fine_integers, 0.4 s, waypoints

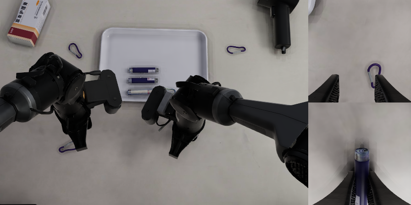R 219 -74 13, -2 -3 -100, 90 -43 -1, 12. L 220 157 91, -1 2 -100, -96 -27 1, 33. Camera -6 11 856, 33 -1 -94, 1 -100 1
21874,-7412,1257,26428,16672,-554,1172,21995,15705,9137,-25025,18887,322,3331

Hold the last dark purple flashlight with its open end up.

21875,-6894,1170,26338,16862,-414,2431,22009,15715,9135,-25038,18868,328,3430
